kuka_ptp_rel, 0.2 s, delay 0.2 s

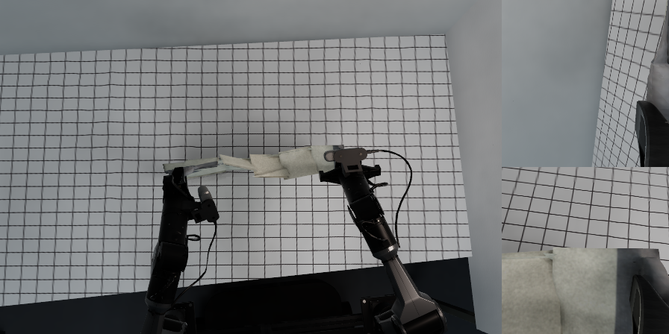R joints 23 91 -86 -14 50 24, 425 -170 274, 65 4 -76, 6 -100 1, 12. L joints -20 76 -79 17 43 60, 385 226 366, 84 -2 -54, -54 -13 -83, 12. Camera 240 65 1461, 14 0 -99, -4 -100 0

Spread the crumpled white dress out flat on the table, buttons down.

R: PTP_REL {A1 1.63, A2 -2.91, A3 3.81, A4 -0.09, A5 2.32, A6 1.73}
R: GRIP(0.0)
L: PTP_REL {A1 -2.26, A2 -2.79, A3 1.86, A4 -0.10, A5 4.56, A6 -1.68}
L: GRIP(0.0)
